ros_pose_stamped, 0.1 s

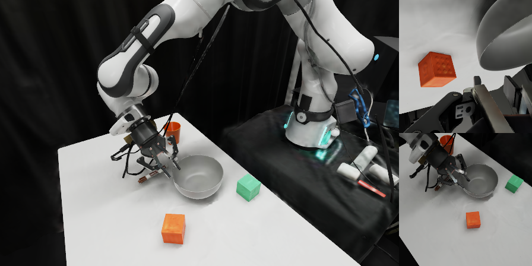R 549 -68 115, -26 73 -63, -96 -12 26, 31. Camera 705 357 554, -43 -71 -56, -85 53 -2
pose: {position: {x: 0.5489, y: -0.0681, z: 0.1152}, orientation: {x: -0.640, y: 0.638, z: 0.386, w: 0.184}}
gripper: {position: 0.0307}

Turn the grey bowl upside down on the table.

pose: {position: {x: 0.5486, y: -0.0705, z: 0.1113}, orientation: {x: -0.673, y: 0.595, z: 0.373, w: 0.233}}
gripper: {position: 0.0304}
